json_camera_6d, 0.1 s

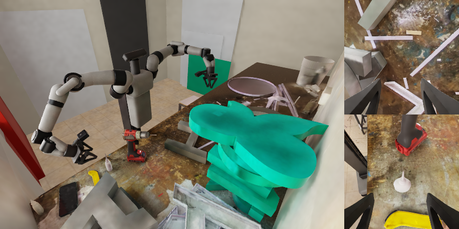R -405 197 852, 58 28 76, 63 44 -64, 65. L 267 -202 1194, 3 94 34, -28 -32 91, 49. Camera 804, 0 -83 -56
{"right": {"position": [-0.405, 0.197, 0.852], "rotation": [0.513, -0.854, -0.083, 0.629, 0.440, -0.641], "gripper": 0.065}, "left": {"position": [0.267, -0.202, 1.194], "rotation": [-0.960, 0.119, -0.255, -0.280, -0.315, 0.907], "gripper": 0.049}}

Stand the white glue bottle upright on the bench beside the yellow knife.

{"right": {"position": [-0.406, 0.187, 0.844], "rotation": [0.510, -0.856, -0.080, 0.629, 0.435, -0.645], "gripper": 0.065}, "left": {"position": [0.267, -0.202, 1.194], "rotation": [-0.959, 0.119, -0.255, -0.281, -0.317, 0.906], "gripper": 0.050}}
